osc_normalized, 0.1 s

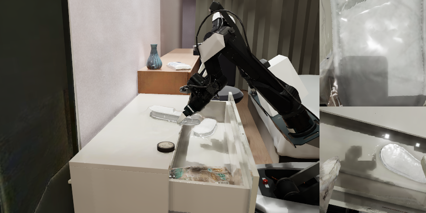R 266 -183 454, 52 9 -85, 19 -98 1, 101. L 341 98 296, 55 -34 -77, -52 -85 0, 100. Camera 321 1316 699, 11 -95 -28, -99 -11 -1

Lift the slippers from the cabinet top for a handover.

[0.000, 0.000, 0.000, 0.000, 0.000, 0.000, -1.00, 0.000, 0.000, 0.000, 0.000, 0.000, 0.000, -0.17]
